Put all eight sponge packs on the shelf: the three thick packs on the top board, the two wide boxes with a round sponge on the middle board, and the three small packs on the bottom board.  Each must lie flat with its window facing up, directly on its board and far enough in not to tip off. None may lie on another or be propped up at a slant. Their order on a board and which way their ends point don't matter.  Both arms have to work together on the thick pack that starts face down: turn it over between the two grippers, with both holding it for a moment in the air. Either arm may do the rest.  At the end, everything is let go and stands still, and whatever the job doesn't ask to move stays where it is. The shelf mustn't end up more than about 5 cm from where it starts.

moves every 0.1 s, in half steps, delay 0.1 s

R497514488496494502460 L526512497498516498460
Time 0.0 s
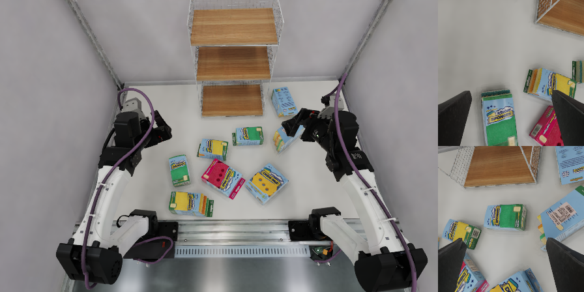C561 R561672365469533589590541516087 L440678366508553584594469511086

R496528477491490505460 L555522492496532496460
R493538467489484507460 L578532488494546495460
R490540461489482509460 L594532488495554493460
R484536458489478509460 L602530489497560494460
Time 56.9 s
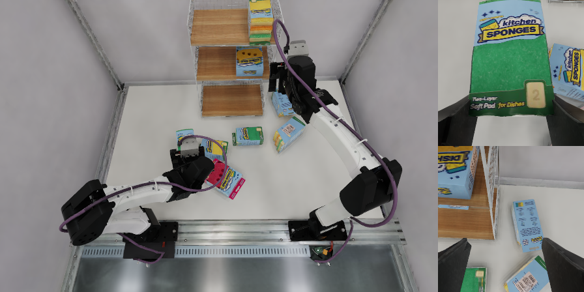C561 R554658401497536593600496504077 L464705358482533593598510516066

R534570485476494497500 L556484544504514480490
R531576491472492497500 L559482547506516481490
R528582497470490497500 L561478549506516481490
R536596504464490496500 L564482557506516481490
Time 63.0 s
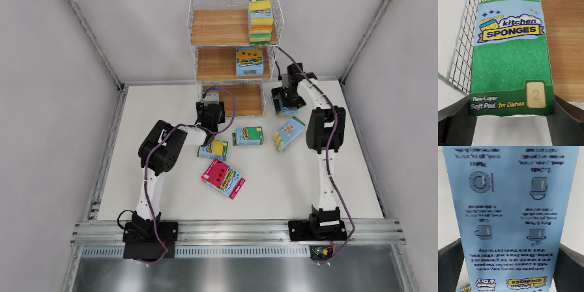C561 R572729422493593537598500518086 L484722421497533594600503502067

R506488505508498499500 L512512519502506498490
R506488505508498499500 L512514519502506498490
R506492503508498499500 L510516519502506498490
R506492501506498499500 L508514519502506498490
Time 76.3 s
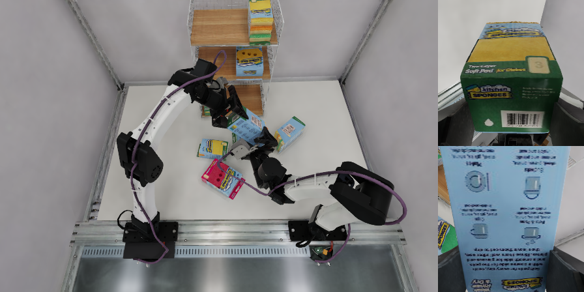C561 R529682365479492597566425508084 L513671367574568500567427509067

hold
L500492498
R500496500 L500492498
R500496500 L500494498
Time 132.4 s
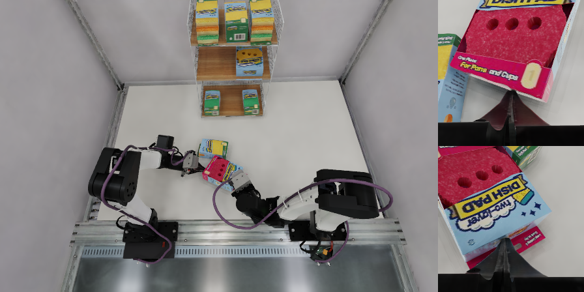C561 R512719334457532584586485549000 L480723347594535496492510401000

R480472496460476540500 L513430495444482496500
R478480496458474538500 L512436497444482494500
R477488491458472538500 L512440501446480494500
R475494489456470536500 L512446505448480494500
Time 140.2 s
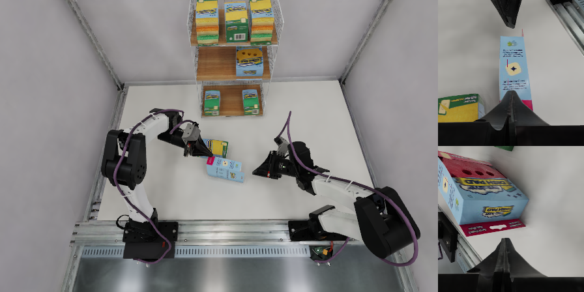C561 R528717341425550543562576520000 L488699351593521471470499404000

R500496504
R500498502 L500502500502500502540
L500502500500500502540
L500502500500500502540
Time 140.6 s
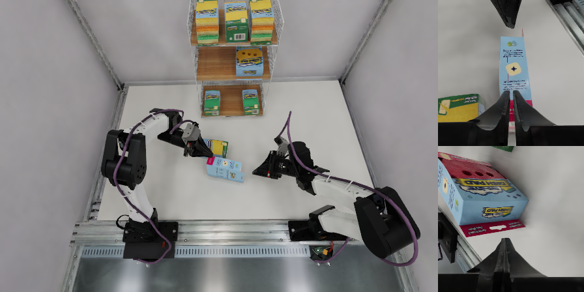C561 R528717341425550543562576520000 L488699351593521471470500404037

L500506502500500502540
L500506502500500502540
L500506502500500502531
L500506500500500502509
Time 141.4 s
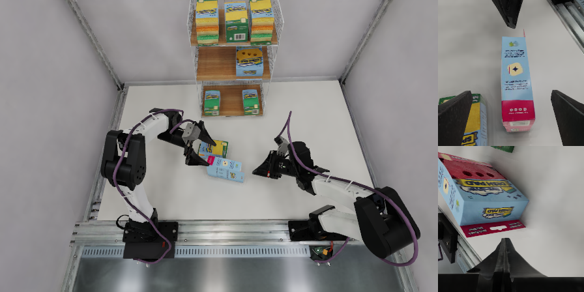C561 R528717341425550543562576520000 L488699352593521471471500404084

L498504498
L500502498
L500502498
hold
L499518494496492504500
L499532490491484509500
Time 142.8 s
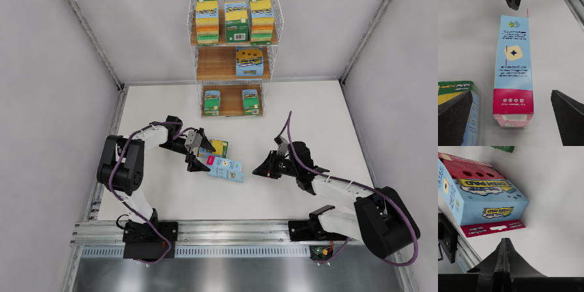C561 R528717341425550543562576520000 L488709351594524477477498403084

L496540496
L496538496
L496538496
L496534496
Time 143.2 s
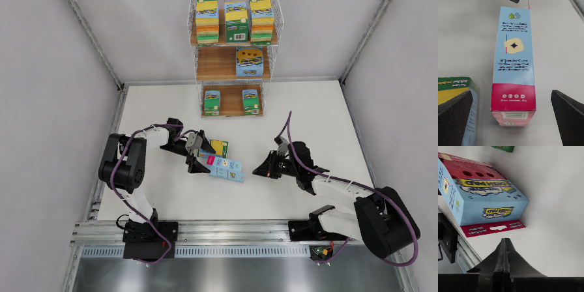C561 R528717341425550543562576520000 L488712351594524477477498403085

L497528494
L497522494
L497520494494500501500
L497520494494500501500
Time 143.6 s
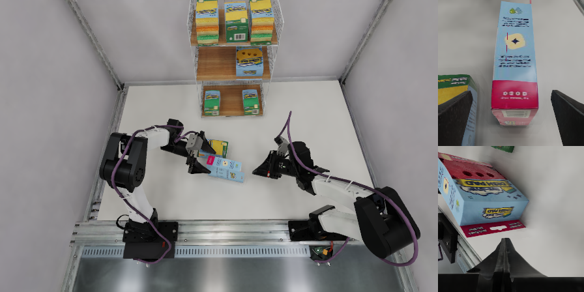C561 R528717341425550543562576520000 L488713351594524477477498403085

L497520494494500501500
L497516494
L496510496
L498504498
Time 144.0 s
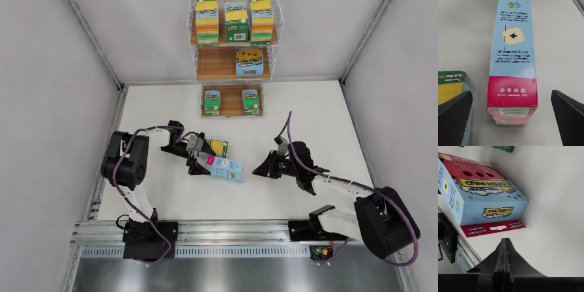C561 R528717341425550543562576520000 L488716350594524477477495403085

hold
hold
hold
hold
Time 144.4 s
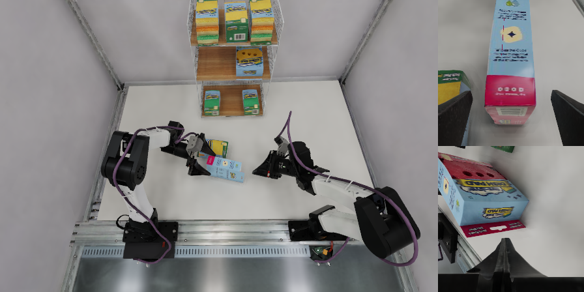C561 R528717341425550544562576520000 L488716350594524476477495403085

R504498502 L498500502500498500460
R505496507502500498500 L500500500500500500460
R507494507 L500498500500500500460
R510496505502500496500 L502496502500500500460
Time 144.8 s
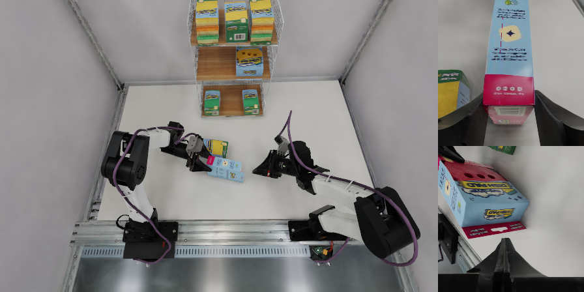C561 R528716342425549545562576520000 L488716349594524476477495403042

R512500501 L500466502500498500460
R510504497503498494500 L500438502502498502461
R510504497503498494500 L502414502502498502462
R510502497503498494500 L505398509515488508462
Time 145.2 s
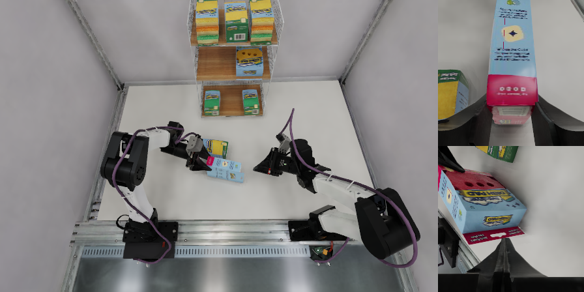C561 R529715344426548546562576521000 L487713349594525477477494403038

R512502499503498494500 L508396515525480515490
R514502499503498492500 L512408515532472520490
R514502499503498492500 L515424514532468523490
R514502499503498492500 L514444520529464525490
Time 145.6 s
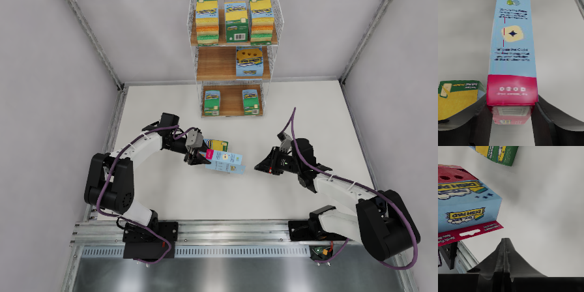C561 R530714345427548548563575521000 L488698349593535490486508401038

R514502499503498492500 L511452527529460527490
R514504499503498492500 L509452529531460527490
R514504499503498492500 L507448531535458526490
R514504499503498492500 L506444535537458526490
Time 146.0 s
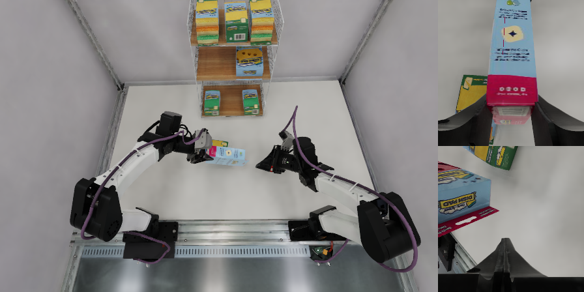C561 R532713346428548549564573522000 L490693350587548508498520402038

R514502499503498492500 L506438541542456525490
R514502499503498492500 L505430549544456523490
R514502499503498492500 L504418555548456521490
R514502499503498492500 L502410559550454519490
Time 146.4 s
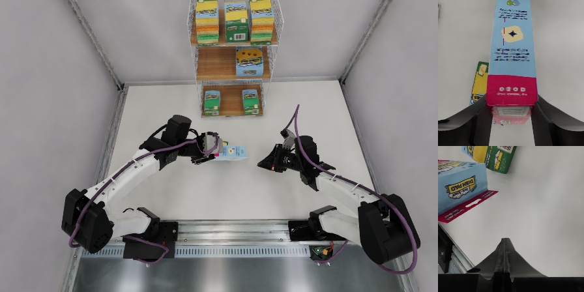C561 R533712347429549551566572523000 L492690351576559528507535407038

R514502499503498492500 L500408556550454519490
R514502501503498492500 L498408556550454519490
R514502501503498492500 L498408556550454517490
R512502499503498492500 L498412560550454517490
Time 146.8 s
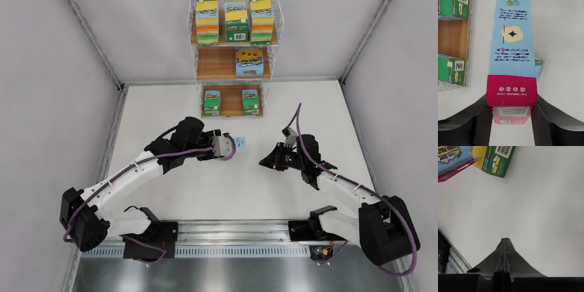C561 R535711349430549553567570524000 L494683355563561549513554417038

R512504499503498492500 L498418560550454517490
R512504499503498492500 L497420562550452517490
R514502501503500492500 L497414562552454518490
R514502501503500492500 L499408564555454516490
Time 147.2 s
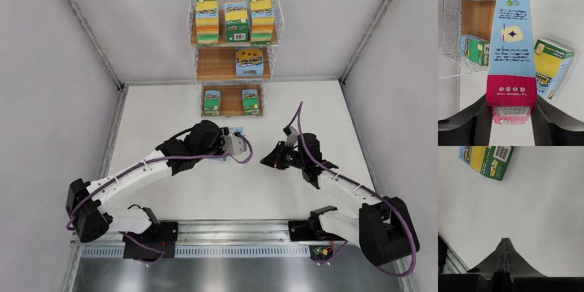C561 R536711350431549554568569524000 L494680360544559567515569429038

R516502502503500492500 L499404564557456514490
R516502502503500492500 L501402564557456512490
R516502502503500492500 L502402561557458512490
R514502501503500492500 L504400561559458510490
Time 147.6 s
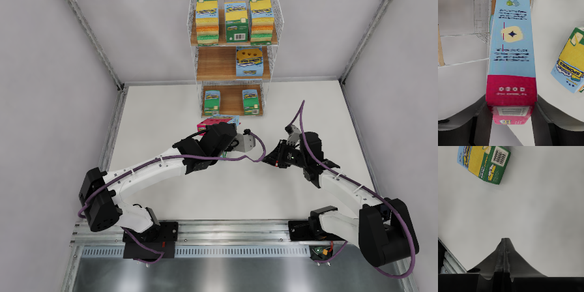C561 R537710351433549556569568525000 L495677367525551583512583445038

R514502501503500492500 L504402557559458510490
R514502501503500492500 L502402555559458510490
R516502502503500492500 L502402553559458510490
R516502502503500492500 L501402548557460508490
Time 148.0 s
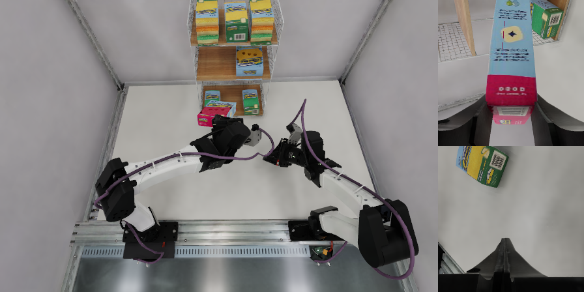C561 R539709352434548557570566525000 L497674375507535593504593465038

R514502501503500492500 L500406540552462504490
R512504499503498492500 L499408532546466499490
R508506497501498492500 L496414520537472492490
R508506497501498494500 L492418515533476491490
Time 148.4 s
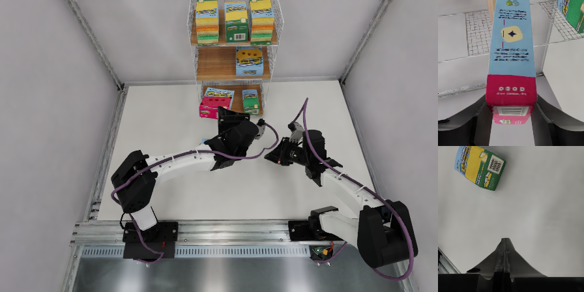C561 R540708353435548558571565526000 L499670380494519598497598480038

R508506497501498494500 L490426515531476491490
R508506497501498494500 L492432517531476493490
R508504497501498494500 L494438519529476493490
R508504497501498494500 L492438517529476493490
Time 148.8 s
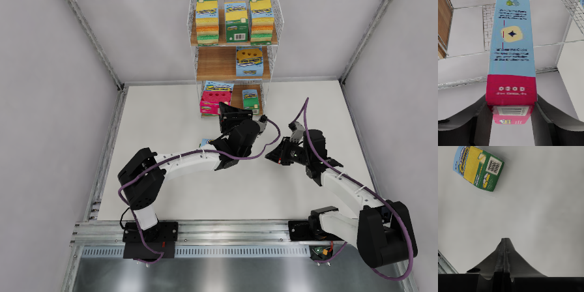C561 R540708354435548559572564526000 L500667382489510599493599489038

R508504497 L489438511525480489490
R507506495 L485440504522484484490
R505506494 L486444501516488482490
R503506492 L488450499514490481490
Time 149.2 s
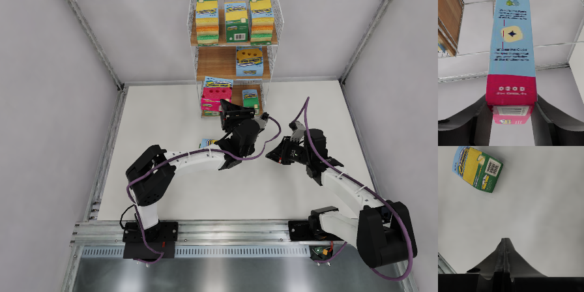C561 R541708354435548559572564527000 L500665384485504599491599495038

R503506492 L488456499512490483490
R503506494 L488456499512490483490
R502506496 L490462499510492485490
R502504498 L492476499507494489490
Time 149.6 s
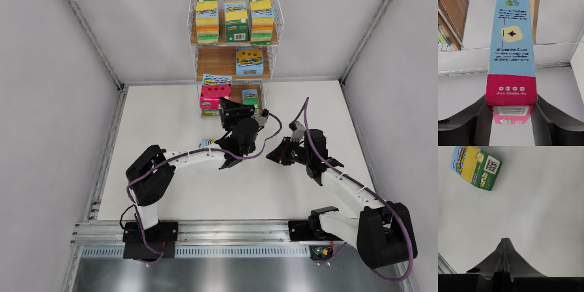C561 R541708353436549558573563527000 L499661384482501598496600498038

L496488500503498494490
L498496500
hold
hold
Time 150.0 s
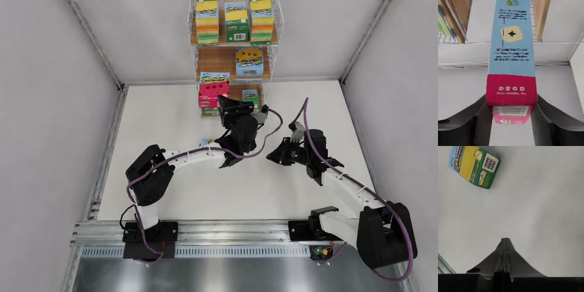C561 R542708353436550558573562527000 L498660384480500598498600500038

hold
L503502528
L504508559
L507510569
L513528582498504504490
L525542585495508508490
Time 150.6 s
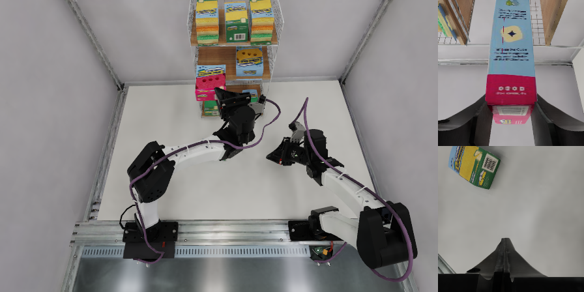C561 R542708353436550558573562527000 L495657393475499597501600502038

L528538577495510508490
L528536577495512506490
L527532571495512506490
L523528569496510504490
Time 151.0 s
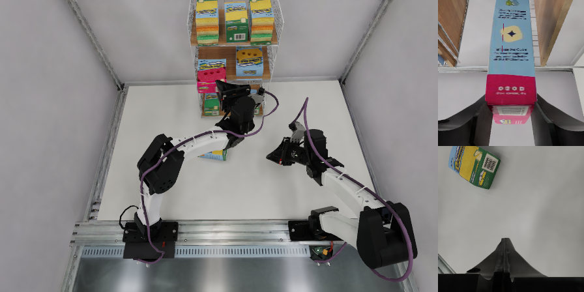C561 R542708353436550558573562527000 L497660404476499597499600501038

L522532561496510504490
L521536550496510504490
L522538541496510504490
L520534534496508504490
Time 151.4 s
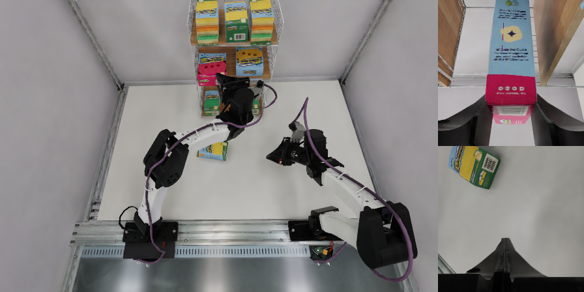C561 R542708353436550558573562527000 L497662412477499597499600501038

L521530526496508502490
L518530522496508502490
L516534518498508502490
L514538518498506502490
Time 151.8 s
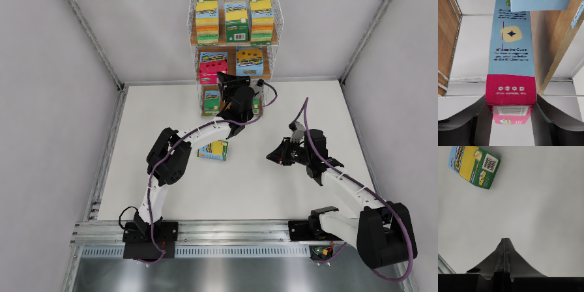C561 R542708353436550558573562527000 L498663414477499597499600500038

L516542518498506502490
L514536516498506500490
L515526512500506500490
L513516509500506498490
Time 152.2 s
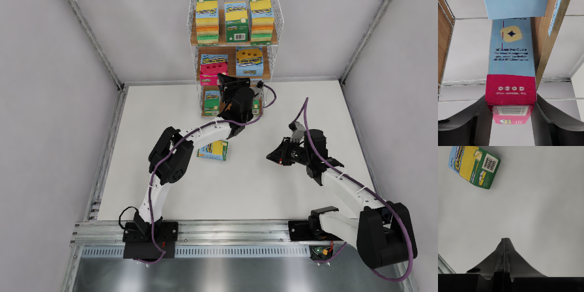C561 R542708353436550558573562527000 L498667416478501597497600499038

L513514507500506498490
L513514507500506498490
L513514507500506498490
L512514505
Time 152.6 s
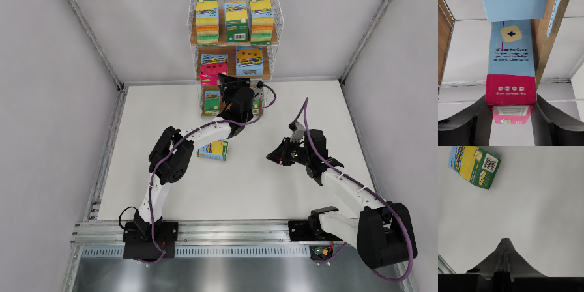C561 R542708353436550558573562527000 L499667416479501598497600499038

L508510505
L506508503
L504508502
L502506500
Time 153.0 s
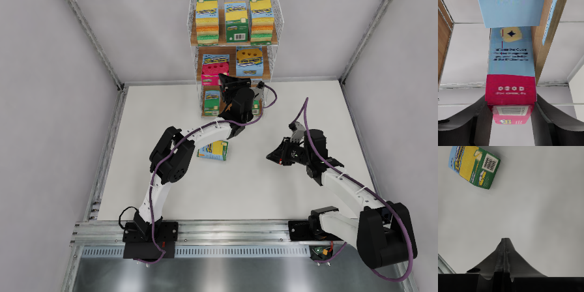C561 R542708353436550558573562527000 L499668417480500598499600500038

L502506500
L502504500
L500504500
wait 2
R500500500500500500540 L500502498500500502540
R500500500500500500540 L500502498500500502540
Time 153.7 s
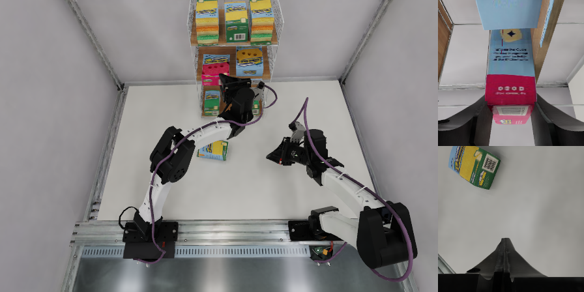C561 R542708353436550558573562527007 L500668417480500598499600499039

R500500500500500500540 L500502500500500502540
R500500500500500500540 L498502500500498500513
R500500500500500500540 L496500500500498500509
R500500500500500500530 L496500498500498500505
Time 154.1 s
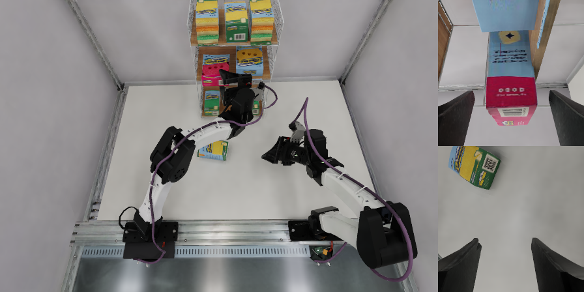C561 R542708353436550558573562527078 L500669417481500598498600499084

R500500500500500500508 L496498498
L496498498
L496498498
L496498498
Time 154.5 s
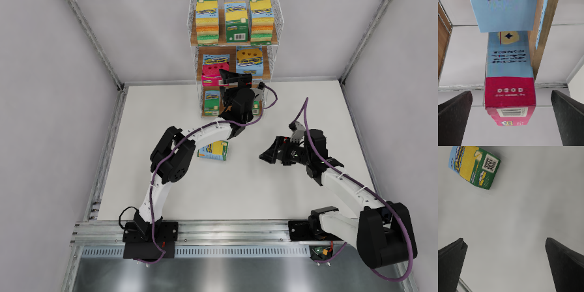C561 R542708353436550558573562527085 L500669417481500598498600499085

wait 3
L497496470
L496496441
L493494429
L498474423
L490474443509500491500
L472498465509498491500
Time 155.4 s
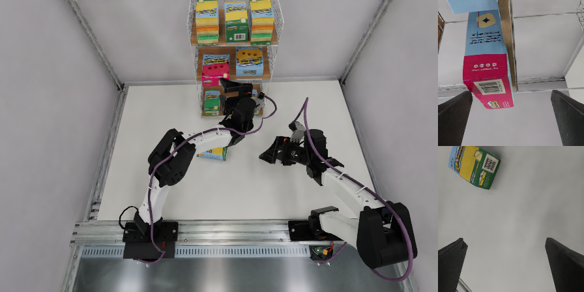C561 R542708353436550558573562527085 L500673408481503598495600496085

L460526482507496493500
L457544489504496496500
L469524511505498494500
L478504534505498494500
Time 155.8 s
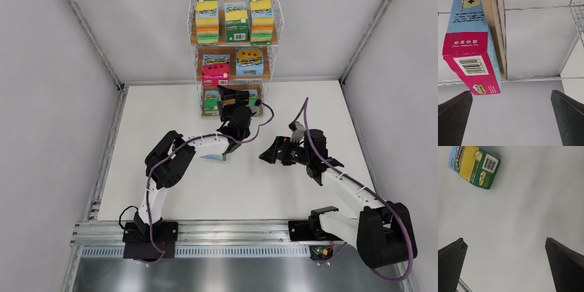C561 R542708353436550558573562527085 L495680406480502598496600497085

L492492553505500494500
L505492567504504496500
L513496570502506498500
L515498566500508500500
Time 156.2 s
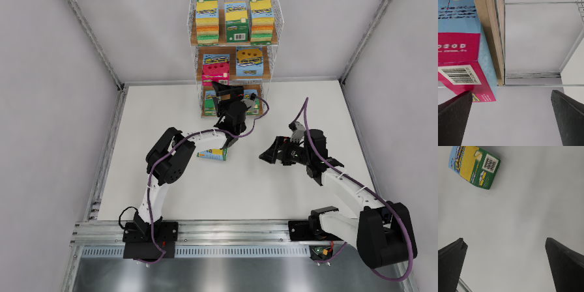C561 R542708353436550558573562527085 L492678414477500597499600500085

L515500548498508502500
L517502532498508502500
L516500516498506502500
L515494512498506502500
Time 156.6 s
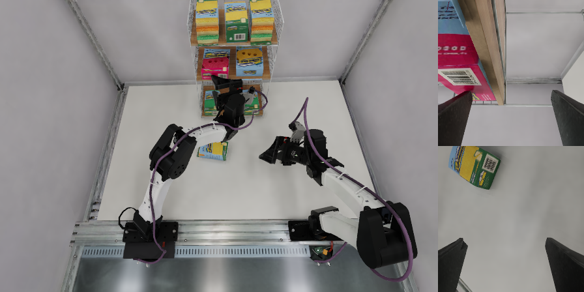C561 R542708353436550558573562527085 L492678420477500597499600500085

R475500509510488497500 L514484503498506502500
R452500517523476494500 L513476495498506502500
R433498527533466493500 L512470477
R422488532541458492500 L510460459
